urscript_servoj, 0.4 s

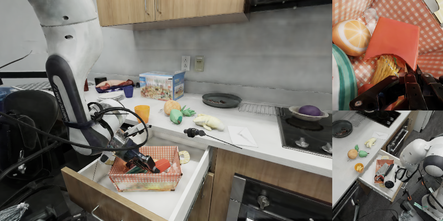R joints 8 21 10 -143 -101 137 -74, 478 51 115, 51 -50 -71, -5 -83 55, 6. Camera 169 -334 556, 64 67 -36, 72 -69 -1
servoj([0.1454, 0.3667, 0.1756, -2.4949, -1.7649, 2.3930, -1.2963])
rq_move(236)

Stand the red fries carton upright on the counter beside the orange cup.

servoj([0.1013, 0.1043, 0.1817, -2.5875, -1.6577, 2.5309, -1.1834])
rq_move(255)
